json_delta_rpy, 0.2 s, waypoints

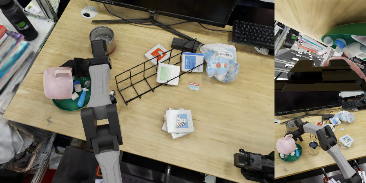R 441 390 120, -16 92 -37, -85 -31 -42, 10. Camera 151 -7 753, 40 11 -91, 26 -97 0

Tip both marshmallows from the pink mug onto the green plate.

{"arm": {"position": {"x": -0.5, "y": 1.9, "z": 4.0}, "rotation": {"roll": -0.1, "pitch": -0.6, "yaw": 0.5}, "grip": 0.00}}
